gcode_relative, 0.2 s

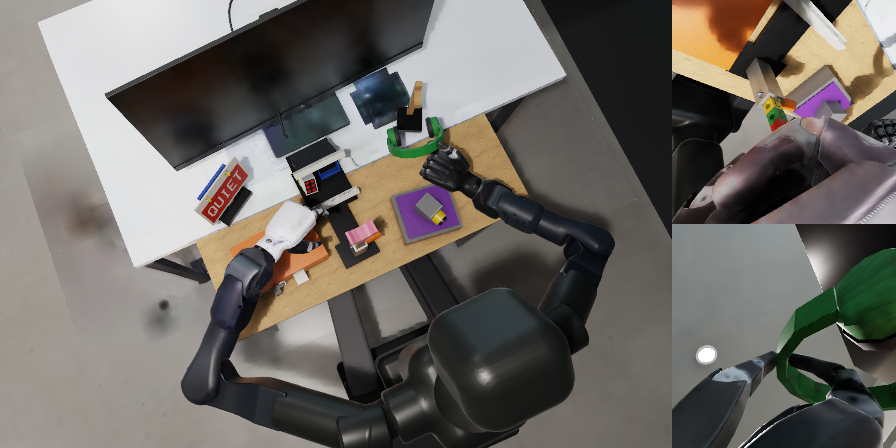R 468 -229 239, 45 26 85, 69 50 -52, 8, tips 15 100 168, 16 127 182, 0 92 117, -19 97 120, -36 104 117. L 400 96 236, -20 -56 -80, 65 -69 31, 53, tips -5 85 166, -4 154 177, 10 97 113, 24 100 112, 41 104 109. Camera 177 167 1456, 18 -8 -98, -44 -90 0

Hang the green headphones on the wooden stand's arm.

T1 G91 G1 X7.5 Y-5.0 Z-4.3 A2.7 B3.7 C-1.6 S0.0
T2 G91 G1 X-12.0 Y18.7 Z-13.3 A3.4 B-3.1 C1.7 S59.9
